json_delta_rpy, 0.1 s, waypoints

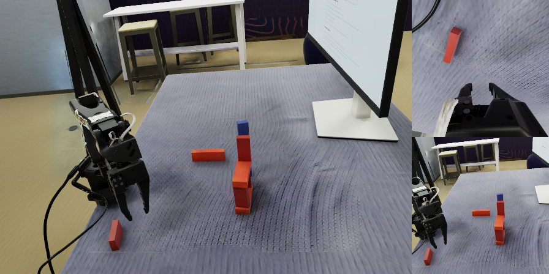R 119 -130 79, 25 -26 -93, 75 66 2, 25. Camera 385 -541 483, -23 84 -50, 97 20 -12

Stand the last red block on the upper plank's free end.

{"arm": {"position": {"x": -47.9, "y": -8.6, "z": -16.9}, "rotation": {"roll": 11.8, "pitch": 11.2, "yaw": -12.9}}}
